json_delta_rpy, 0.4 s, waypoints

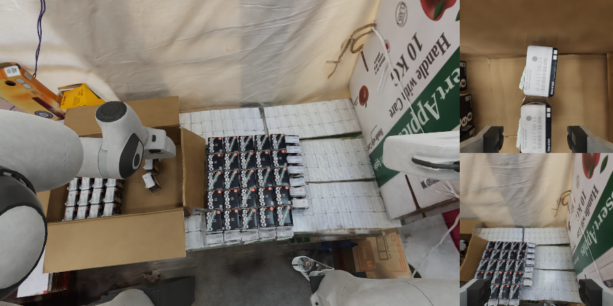R 237 -271 560, 55 0 -83, 0 -100 0, 78. L 453 253 87, -1 0 -100, -2 -100 0, 57. Camera 111 12 859, 40 -3 -91, -9 -100 0

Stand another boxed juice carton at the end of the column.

{"right": {"position": {"x": 0.1, "y": 0.0, "z": 0.0}}, "left": {"position": {"x": -0.1, "y": 0.4, "z": -27.4}, "rotation": {"roll": 0.0, "pitch": -0.4, "yaw": -0.4}, "grip": 0.72}}
